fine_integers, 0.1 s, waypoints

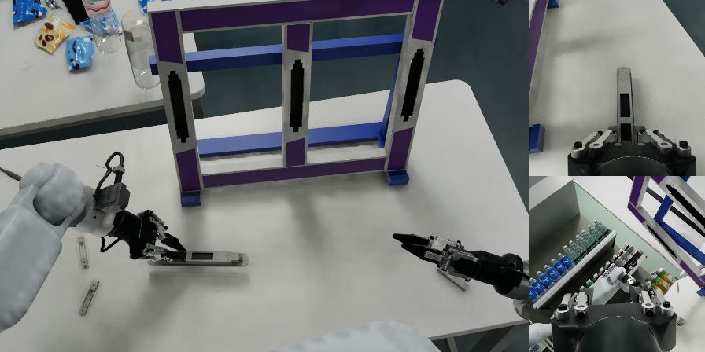R 369 -297 246, 45 86 26, 68 -14 -72, 52. L 543 45 54, -19 -58 -79, -95 31 0, 20. Camera -7 45 1158, 52 -15 -84, -28 -96 0
36909,-29666,24637,-13695,-1685,-10240,5217,54302,4549,5376,15061,-20719,5111,1975

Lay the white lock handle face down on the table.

36941,-29628,24703,-13760,-1645,-10294,5232,54602,4824,2511,15116,-20873,4947,0
